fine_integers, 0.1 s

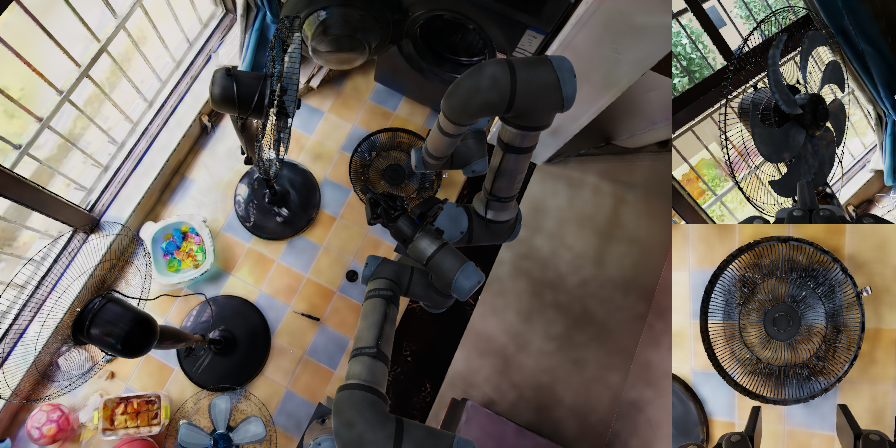R 104 -675 486, 20 -4 -98, -98 -3 -20, 52. L 210 -251 975, 93 -33 -16, -37 -78 -51, 0. Camera 113 80 1929, 12 -23 -97, -89 -46 0
10386,-67499,48555,-21660,21038,-2669,5238,20995,-25103,97537,-20731,9899,-19419,0

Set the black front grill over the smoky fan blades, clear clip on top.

10559,-70990,42066,-21267,19079,-1617,5260,21006,-25107,97529,-20738,9881,-19423,1
